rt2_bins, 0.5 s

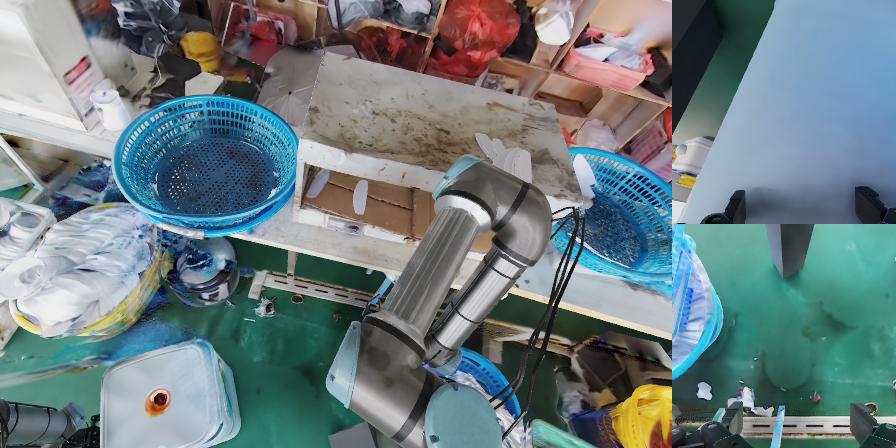R 293 -469 590, 0 -1 -100, 50 86 -1, 87. L 268 400 302, -12 -90 -42, 97 -1 -25, 88. Camera 62 -60 1703, 48 -29 -83, -33 -93 13

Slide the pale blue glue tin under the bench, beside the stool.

0 128 128 128 128 128 128 0 124 111 131 123 128 134 0
